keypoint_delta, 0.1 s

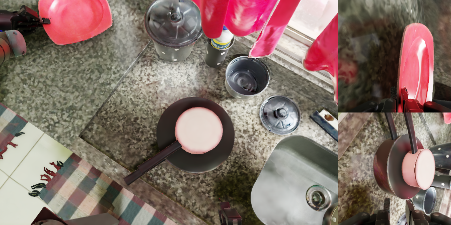R 129 725 -21, -2 70 71, -2 -71 70, 24. L -418 882 582, 76 55 34, 50 -84 22, 8. Camera 1108, 0 96 29, 100 0 0

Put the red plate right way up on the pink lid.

R500500500499497502499503496 L500498500496505498504492501
